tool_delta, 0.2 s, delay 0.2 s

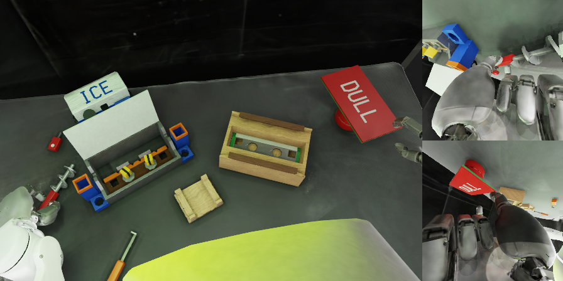R 409 647 331, -32 74 60, 25 67 -69, 36, tips -49 -71 200, -46 -117 199, -25 -78 96, -5 -80 91, 14 -87 81. L -379 758 218, 6 93 36, -92 -9 39, 14, tips -43 83 193, -43 106 193, -26 76 99, -5 79 94, 13 84 83. Camera 784, 0 90 44, 100 0 0

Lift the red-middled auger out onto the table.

R500500500500500500502t500499500i500500500 L502501503500500500486t500499500i500500500r500500500
